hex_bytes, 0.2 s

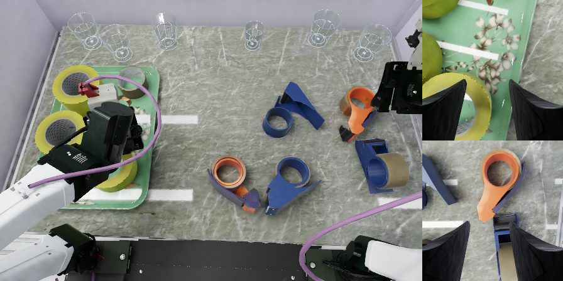R 389 548 336, 1 76 65, 100 1 -2, 50. L -229 627 292, -16 63 76, 98 0 21, 54. Camera 731, -1 92 40, 100 2 0

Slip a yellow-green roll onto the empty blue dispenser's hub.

8008008008008008006CD7AD7DB78980D7957FE5FE
